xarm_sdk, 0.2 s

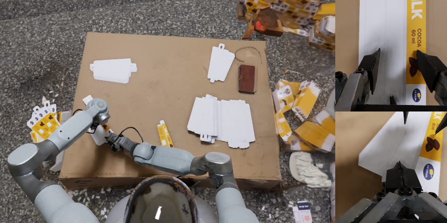R 432 314 9, 38 74 -55, 89 -46 -1, 0. L 494 357 18, 5 21 -98, 63 -76 -13, 46. Camera 70 0 1389, 35 0 -94, 3 -100 1
right.set_servo_cartesian([431.9, 314.4, 9.4, -179.1, -56.4, 61.5])
right.set_gripper_position(0)
left.set_servo_cartesian([494.3, 357.4, 18.4, -172.4, -9.8, 38.2])
left.set_gripper_position(420)

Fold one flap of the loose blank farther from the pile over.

right.set_servo_cartesian([433.6, 311.4, 7.6, -179.7, -55.1, 61.8])
left.set_servo_cartesian([493.7, 357.7, 19.2, -172.4, -9.8, 38.0])
left.set_gripper_position(418)
